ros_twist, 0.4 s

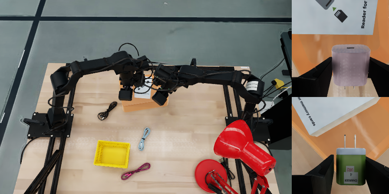R 164 -59 114, 20 30 -93, 83 -56 0, 32. L 174 114 113, 0 0 -100, -100 4 0, 42. Camera -306 21 1031, 43 0 -90, 2 -100 1

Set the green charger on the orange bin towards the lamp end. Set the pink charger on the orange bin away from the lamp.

right_twist: {linear: {x: 0.000, y: 0.000, z: -0.020}, angular: {x: 0.00, y: 0.00, z: 0.00}}
right_gripper: {position: 0.021}
left_twist: {linear: {x: 0.001, y: 0.001, z: -0.021}, angular: {x: 0.00, y: 0.00, z: 0.00}}
left_gripper: {position: 0.031}
